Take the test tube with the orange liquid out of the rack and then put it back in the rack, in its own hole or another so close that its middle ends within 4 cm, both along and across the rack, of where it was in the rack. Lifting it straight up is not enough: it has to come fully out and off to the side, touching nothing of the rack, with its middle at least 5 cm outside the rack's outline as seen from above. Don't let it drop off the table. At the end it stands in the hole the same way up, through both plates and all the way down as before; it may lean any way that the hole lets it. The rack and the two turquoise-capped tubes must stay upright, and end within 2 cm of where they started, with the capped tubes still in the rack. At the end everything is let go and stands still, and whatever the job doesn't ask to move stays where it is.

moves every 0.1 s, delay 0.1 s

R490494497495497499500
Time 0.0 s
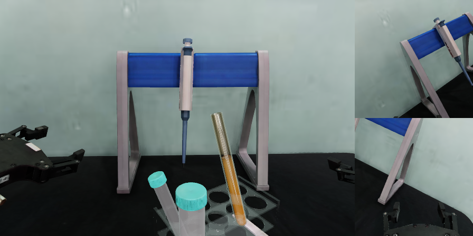C516 R567534334472509596589464529070e604510195 L453531334533507594586538467070e409509198

R481487495490494498500
R472478493488491497500
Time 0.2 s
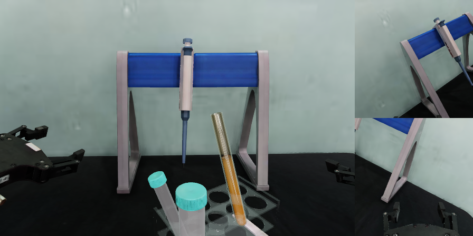C516 R564533332469517593587465536070e606508195 L453531334533507594586538467070e409509198

R469475492487489497500
R467474492487489497500
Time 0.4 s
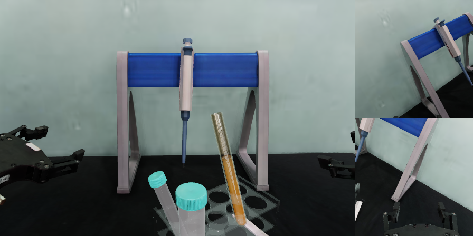C516 R557530330462528588583468546070e609506197 L453531334533507594586538467070e409509198

R469476493487490497500
R479481496493493498500
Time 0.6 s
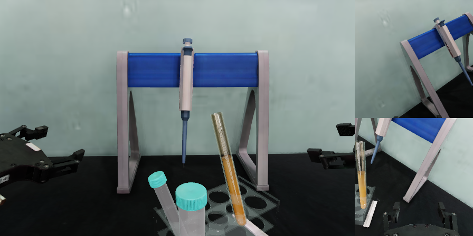C516 R551527328457539581579472555070e610504200 L453531334533507594586538467070e409509198

R480482497493494498500
R473486493487492497500
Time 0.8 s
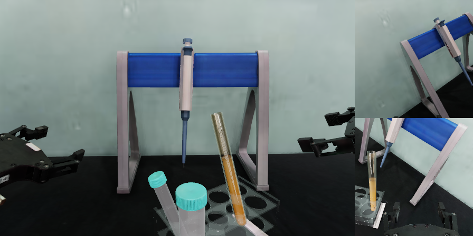C516 R548525327454544577576474560070e610502205 L453531334533507594586538467070e409509198

R479483497493493498500
R478482497493493499500
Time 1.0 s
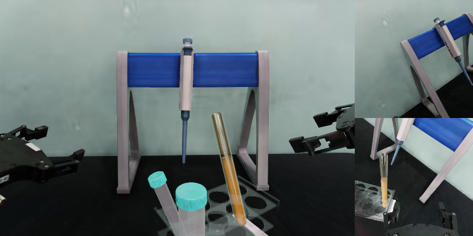C516 R544522326452549572573477564070e610500208 L453531334533507594586538467070e409509198

R472487492488492498500
R478485497493494498500
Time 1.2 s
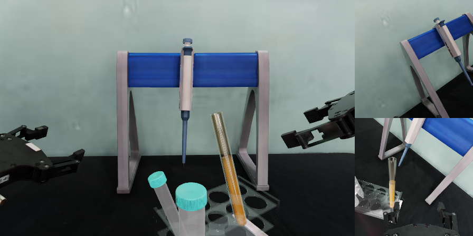C516 R537519324448557563568483571070e609498213 L453531334533507594586538467070e409509198

R481488498494495498500
R481492496491494498500
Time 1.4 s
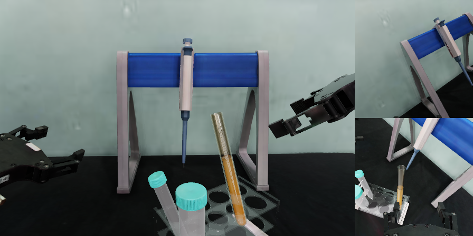C516 R535518323447560560566484573070e608496217 L453531334533507594586538467070e409509198

R480489497492494499500
R486491499495496499500
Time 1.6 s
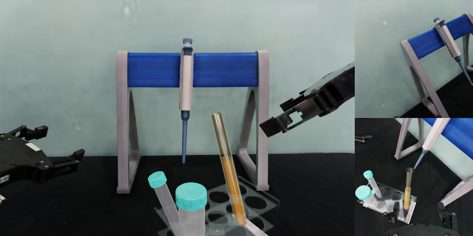C516 R530516322445565552562490578070e606493222 L453531334533507594586538467070e409509198

R488493498496497499500
R490495498496497499500
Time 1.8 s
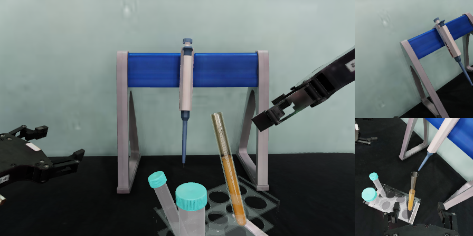C516 R528515322444566550560491579070e605492224 L453531334533507594586538467070e409509198

R491496499497497499500
R492496499497498499500
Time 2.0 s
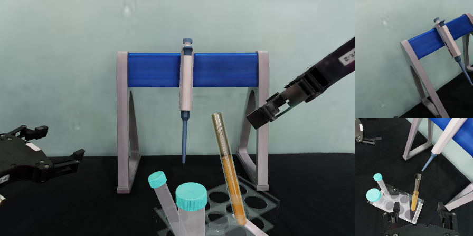C516 R526514321444568547558493581070e605490227 L453531334533507594586538467070e409509198

R493497498497498500500
R493496499497498500500
